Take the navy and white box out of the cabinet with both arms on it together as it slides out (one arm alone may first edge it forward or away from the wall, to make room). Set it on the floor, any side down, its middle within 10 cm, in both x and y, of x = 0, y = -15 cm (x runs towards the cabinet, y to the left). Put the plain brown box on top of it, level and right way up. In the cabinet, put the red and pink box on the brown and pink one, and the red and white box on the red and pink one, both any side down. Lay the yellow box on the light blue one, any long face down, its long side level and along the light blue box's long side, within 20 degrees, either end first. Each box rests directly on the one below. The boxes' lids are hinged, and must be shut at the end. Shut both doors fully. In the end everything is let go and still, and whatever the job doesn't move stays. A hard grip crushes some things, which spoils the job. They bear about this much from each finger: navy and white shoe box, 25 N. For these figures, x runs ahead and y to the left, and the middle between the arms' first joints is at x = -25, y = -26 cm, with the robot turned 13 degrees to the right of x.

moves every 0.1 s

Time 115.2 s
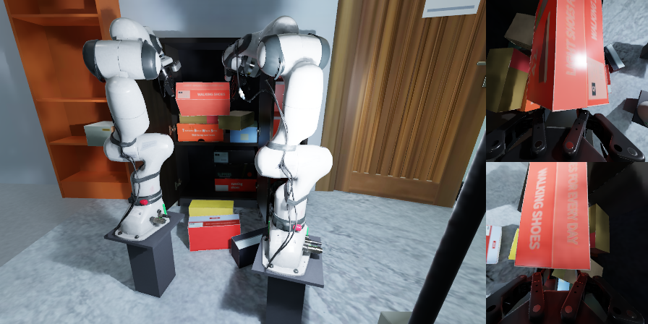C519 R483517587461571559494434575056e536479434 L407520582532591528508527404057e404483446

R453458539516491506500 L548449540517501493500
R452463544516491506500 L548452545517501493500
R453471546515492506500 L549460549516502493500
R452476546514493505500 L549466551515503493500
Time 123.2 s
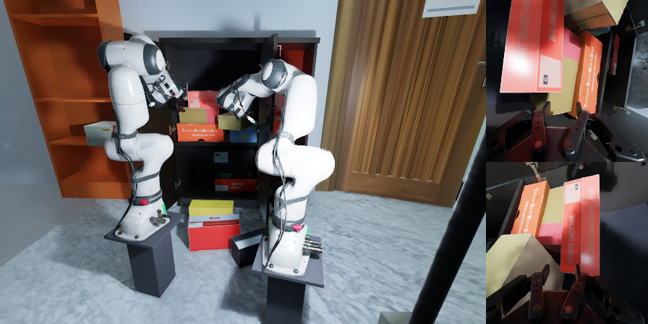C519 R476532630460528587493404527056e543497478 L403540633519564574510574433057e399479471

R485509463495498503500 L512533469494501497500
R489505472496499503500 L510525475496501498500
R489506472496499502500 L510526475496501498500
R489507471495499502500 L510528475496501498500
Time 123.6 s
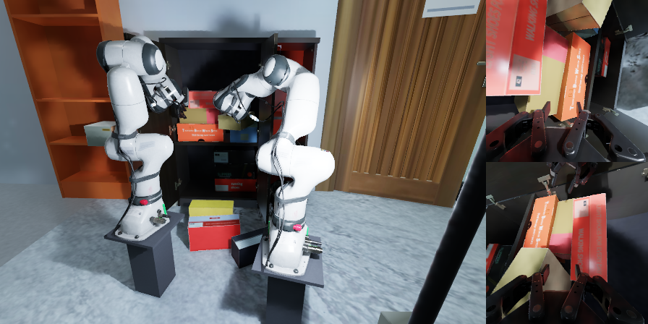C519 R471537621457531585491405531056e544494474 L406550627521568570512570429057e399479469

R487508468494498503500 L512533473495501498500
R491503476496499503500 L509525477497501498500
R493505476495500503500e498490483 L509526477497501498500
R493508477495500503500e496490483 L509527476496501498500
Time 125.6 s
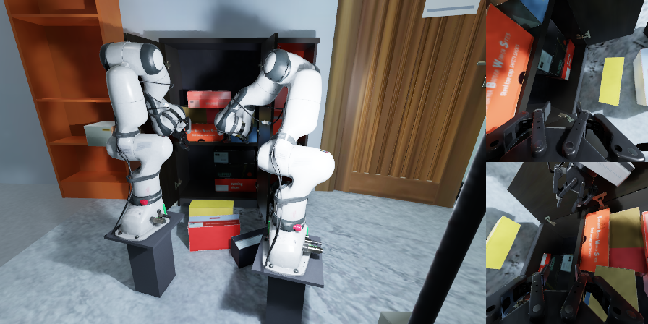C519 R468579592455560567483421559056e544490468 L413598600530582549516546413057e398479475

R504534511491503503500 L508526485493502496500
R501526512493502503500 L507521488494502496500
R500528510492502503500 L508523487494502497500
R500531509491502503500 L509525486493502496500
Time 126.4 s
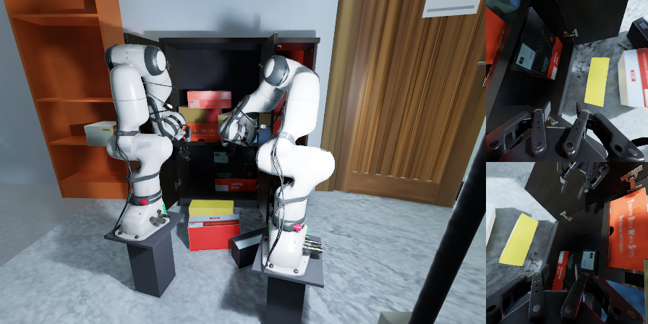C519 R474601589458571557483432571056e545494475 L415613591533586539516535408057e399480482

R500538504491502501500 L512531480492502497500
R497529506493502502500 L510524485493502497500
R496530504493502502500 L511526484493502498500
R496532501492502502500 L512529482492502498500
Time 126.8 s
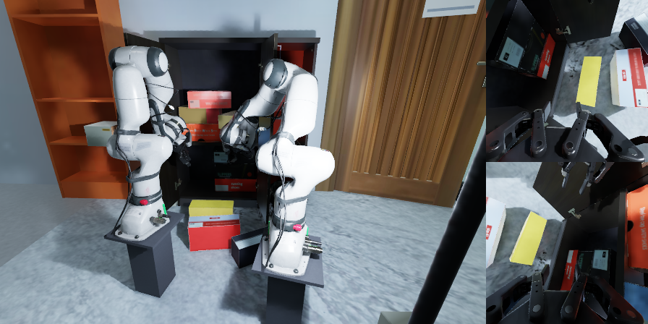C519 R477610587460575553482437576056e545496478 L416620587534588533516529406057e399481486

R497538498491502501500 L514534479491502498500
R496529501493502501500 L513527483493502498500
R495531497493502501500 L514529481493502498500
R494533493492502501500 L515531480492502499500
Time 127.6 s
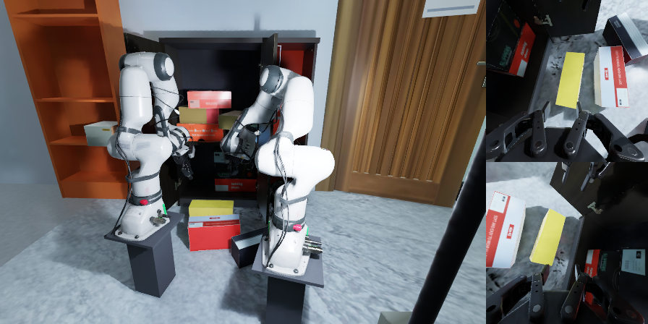C519 R479632577463584540480451585056e542501484 L421639573535592517513513402057e401485499

R495536485491502500500 L514536479491501500500
R494528490493503500500 L512529485493501500500
R496530489493503500500 L510530485493501501500e513514526
R497532487492504499500 L509531485492501500500e513515527
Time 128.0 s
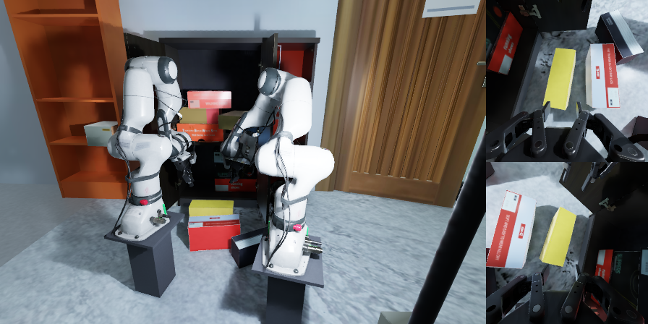C519 R481641570465587534479457588056e541503486 L423648566535593509513505401057e403488506

R499537483490504499500 L508535482491501500500
R498529489492504499500e492512511 L507528487492501500500
R499530489491504499500 L504529486492500499500
R502532487491503499500 L502530485491500498500
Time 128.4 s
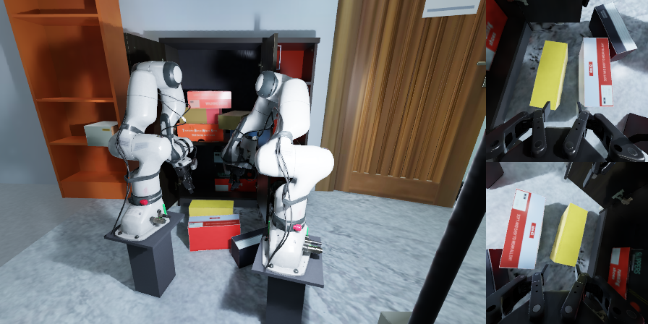C519 R483650563468591527480466592056e539505488 L423657560533594502512498401057e406492512

R506537484490503498500 L501533481489500497500
R503529490492502499500 L502527486491500497500
R504530489492502499500 L499528485490500497500
R505532487491503498500 L496529483490501497500
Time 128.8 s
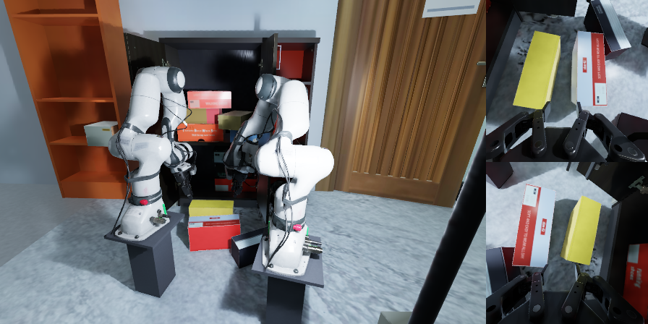C519 R487658557471594519481475595056e539508490 L423665554534594494513489401057e407497519

R508534485490503498500 L494530480489501497500
R505529490492503498500 L494525484490502497500
R504526492492503498500 L493522486491502497500
R502523495493503498500 L494518489492501497500
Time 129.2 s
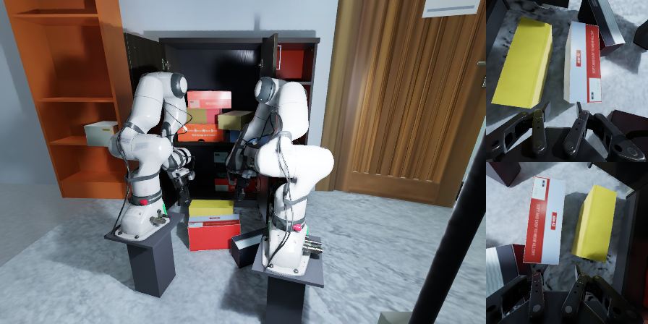C519 R492666550474596512483484597056e539510492 L420672548535593486512481403057e407502525

R502521497494502499500 L494516490492501497500
R500519500495502499500 L495513491493500497500
R499517502496502499500 L496511492493500497500
R498515503496502500500 L497509493494500497500
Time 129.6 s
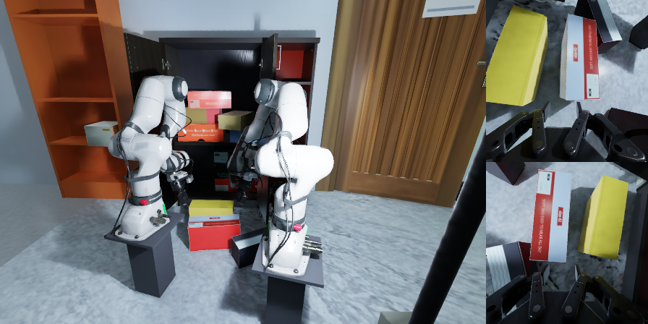C519 R495670547476597507484489598056e539511493 L418676545536592481511476404057e407505529

R496514505497502500500 L498508494494500497500
R495513505497502500500 L498507495495500497500
R496513506497502500500 L498506495495500497500
R496513506497501500500 L498506495495500497500
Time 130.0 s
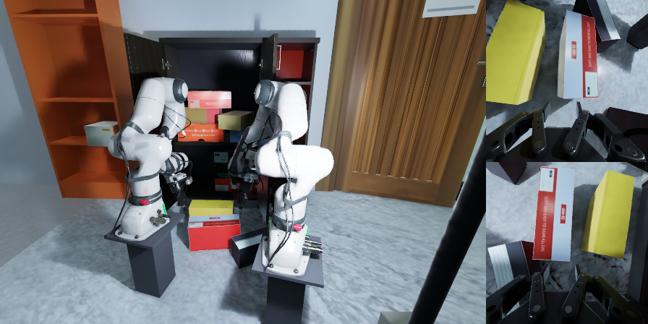C519 R496672545476597505484491598056e539512493 L417679543536591479511473404057e407507530

R495511508 L499504496495500497500
R493510510 L500503498496500498500
R492508511 L500501499497500498500
R491507512 L501500500497500498500
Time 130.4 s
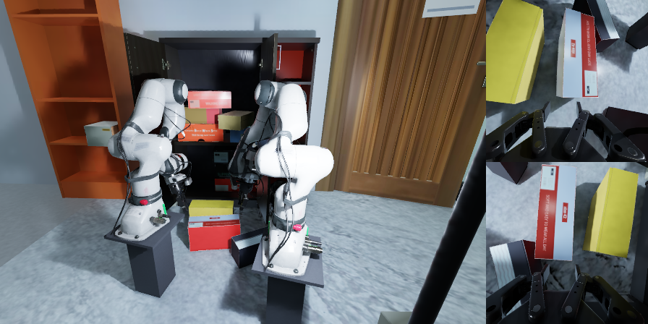C519 R497673544477597504485492599056e539513494 L417680543537590478511472405057e406508531

R491507512 L501499500497500498500
R491507512 L501499500497500498500
R492506512 L501500500498500498500
R494505510
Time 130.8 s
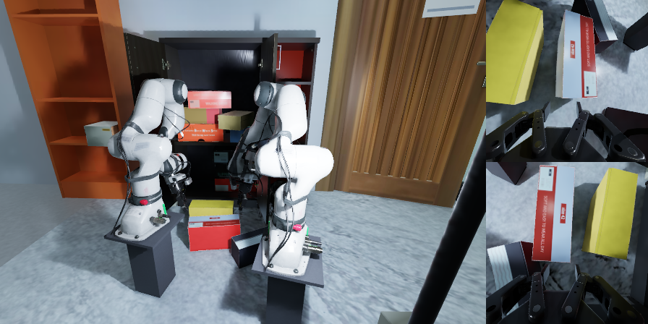C519 R495674546476597503485493599056e538514495 L417679543538589476511470405057e406508532

R497503507
R499501503
hold
R501498499
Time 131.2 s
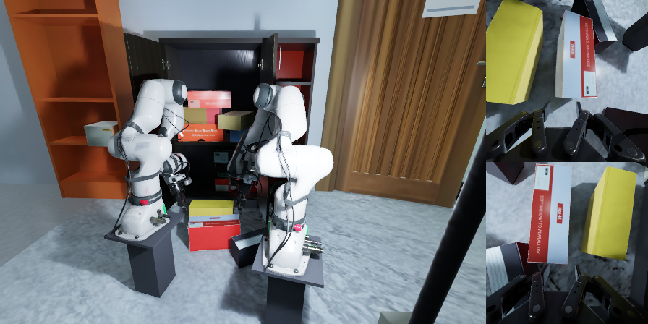C519 R494675547476597503485493599056e538516496 L417680543539589476511470405057e405509532

R501497499
R501497499
R501497499
R501497499
R501497499
R501497499
R501497499
R508509492497501499500 L497510493496500500500
R514522486493502498500 L493521486493500499500
R514523486493502498500 L492522485493500499500
R513530486494502498500 L489528485493500499500
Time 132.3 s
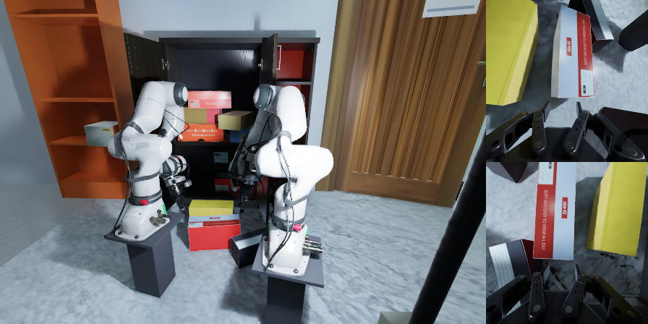C519 R498678544478597498486499599056e538517496 L417683539539587471510465407057e405512535

R510535488494502498500 L489530486493500499500
R507540489494502498500 L490531486493500498500
R506543491494502498500 L491532486494499498500
R504545494495502499500 L493533486495499499500
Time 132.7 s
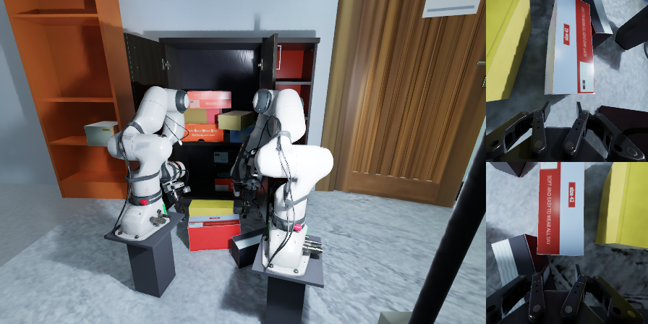C519 R502686539480598493489505599056e538521499 L415691534540585465510458410057e405521540

R504546495496501499500 L495533486496500499500
R502544496497501500500 L499531487497500498500
R501543497 L502529488
R499539499 L504527490
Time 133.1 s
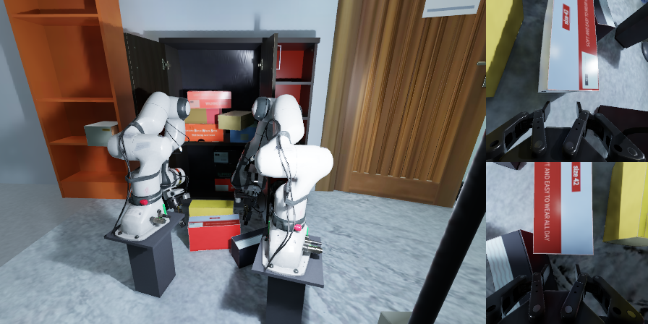C519 R504696537481597489490509599056e537529503 L415699529540583461509454412057e405529544

R498536501 L504525492500500498500
R498528503 L502518497
R494521503 L503512501
R491515503 L506507503503499500500
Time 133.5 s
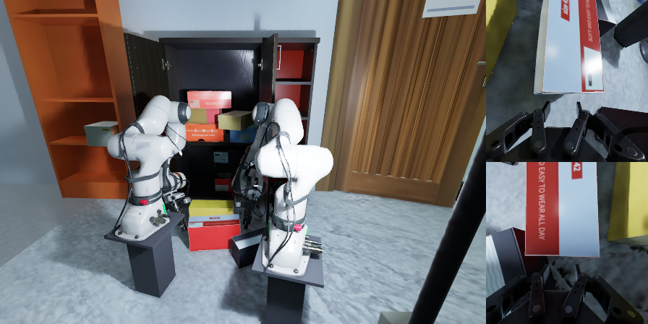C519 R503702536480597488490510599056e537535505 L417704527541582459508452413057e404535547

R489511503 L507503504503499500500
R489509502 L506502503503499500500
R489509501 L505502503503499501500e497500500
R490509501 L505502503503499501500
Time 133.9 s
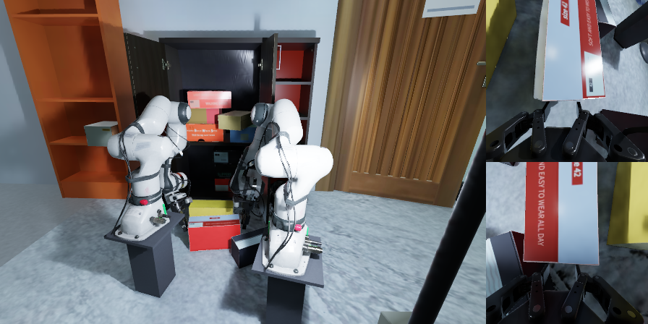C519 R501702537480597488489510599056e536535505 L419704528541582459507452412057e405535547

R489509501 L506502503503498501500
R489509501500501500500 L507501502502498500500
R488509500 L507501502502497500500
R489509500 L506500502502497500500
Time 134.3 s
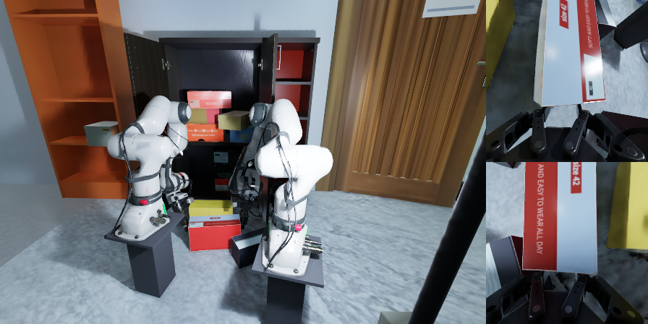C519 R499702537481597488489510599056e534535505 L421705528541582459507453412057e405535547

R492510499 L505501502502497500500
R493509499e501510503 L505500502501497500500
R493509499e501510503 L505500502
R492509499 L505500502
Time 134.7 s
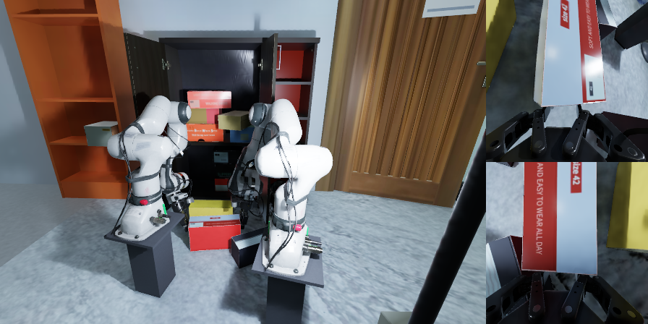C519 R499702537482598488489510599056e534535505 L421705528541582460508453412057e405535547

R492509499 L504500502
R492509500 L504500502
R492507500 L504500501
R493505500 L504500500
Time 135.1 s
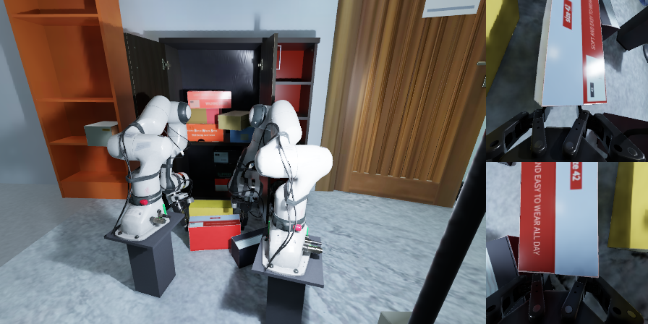C519 R499704536482598488490510599056e534537505 L421705529541582461510454412057e405535547

R493502500 L504500500
R493500500 L504499499
R493499500 L504499499
R493498500 L504499499
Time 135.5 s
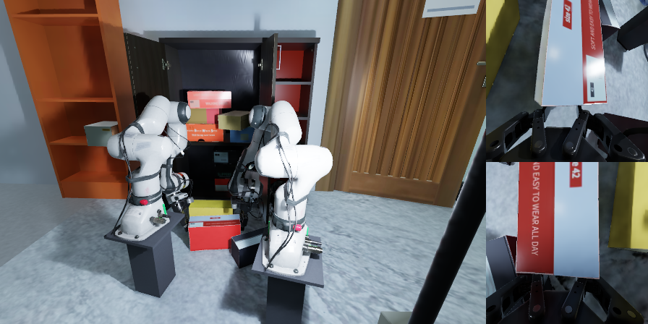C519 R499705537481598488490510599056e534538506 L421705529542582462509454412057e404535547

R493498500 L504499499
R493498500 L504499499
R493498500 L504499499
R493498500 L504499499
R493498500 L504499499
R493498500 L504499499
R482497498501500503500 L517497501500499496500
R470496497501500505500 L529494502499498493500
R464495496501499506500 L537492502499498492500
R458493496500499507500 L544489503498497490500
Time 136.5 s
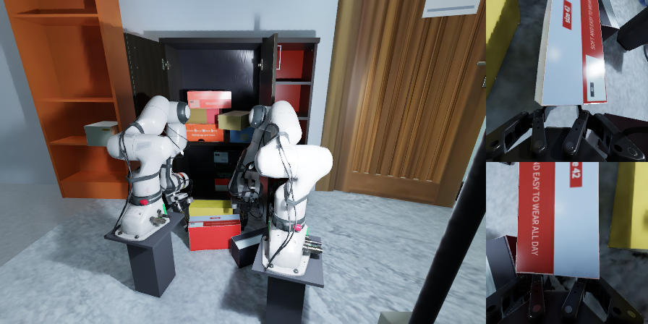C519 R499705537481598488490510599056e534538506 L421705529542582462509454411057e403535547

R458482497501500507500 L543478504498498490500
R458471498501500507500 L543466504498498491500
R458457501502499507500 L542453506499498491500
R458445502503499506500 L542441507500499491500
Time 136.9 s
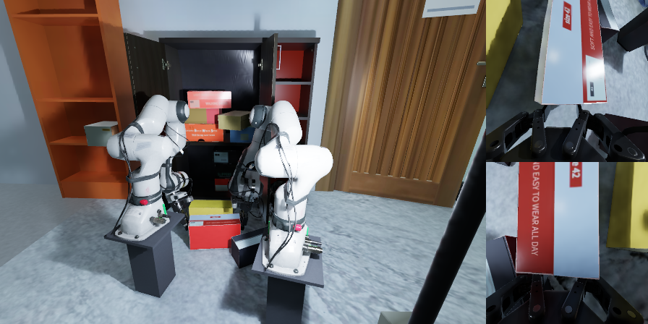C519 R499704537481597489490510599056e534537506 L421704530543582463509455411057e403534546

R458429503504499506500 L540428508501499491500
R459435498503499506500 L541436502499500491500
R460428496503499506500 L540431500499500491500
R460443490502500505500 L541445495497501491500
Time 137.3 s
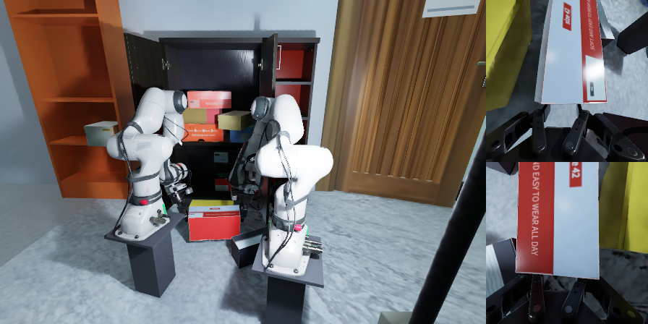C519 R498691543480598494490504599056e536527502 L420691535543585469510461408057e402520540

R460436492503500505500 L540438498498501491500
R460428494504500505500 L539429501499502491500
R461438493503500505500 L539438499498502491500
R462430494504500505500 L539429501499502490500
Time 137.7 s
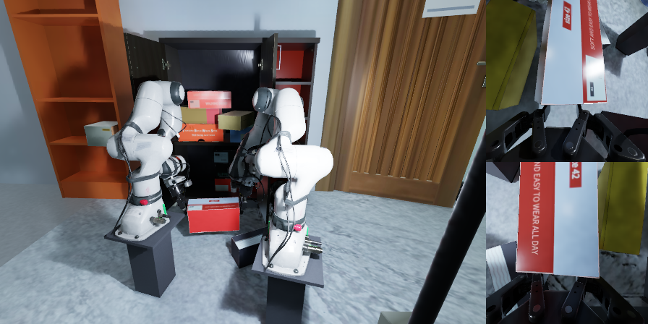C519 R497679546479598499490499599056e537518497 L420680538543586473510466407057e401509533

R462425495504500505500 L539424501499502490500
R462438491503500505500 L539436498498502491500
R463433493503500505500 L538430499499503491500
R463429494504501505500 L538425500500503492500
